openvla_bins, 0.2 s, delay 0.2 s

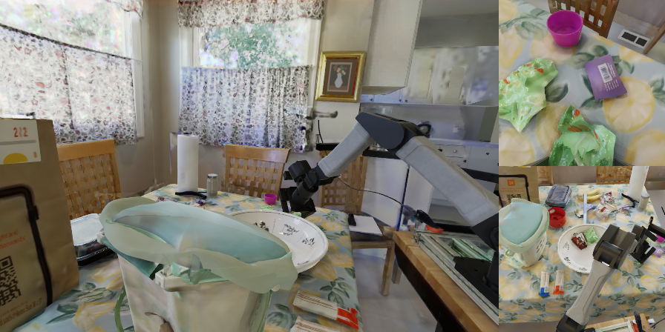R 171 202 937, -19 53 83, 97 -1 23, 72. Camera 405, 5 -97 -22

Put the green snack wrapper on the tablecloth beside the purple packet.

128 128 129 129 129 128 255
